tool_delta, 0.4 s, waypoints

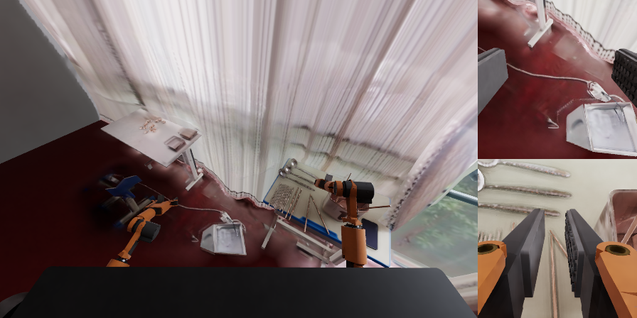R 421 685 500, 31 75 59, 88 1 -47, 15. L -398 812 499, -1 67 74, 100 0 2, 72. Base. Camera 883, 0 70 71, 100 1 0

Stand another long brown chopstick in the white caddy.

R480457516496468503502 L500500500500500500500 B500500500
